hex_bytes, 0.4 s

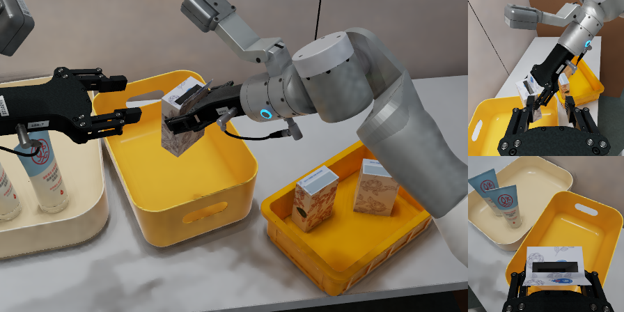R -61 517 588, -64 60 48, 60 0 80, 54. L -123 413 490, 84 27 47, 42 20 -88, 41. Camera 760, 0 72 70, 100 -1 0

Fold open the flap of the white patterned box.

98BA10BEE5B06F19EBCF67E37EE6867F281280E000
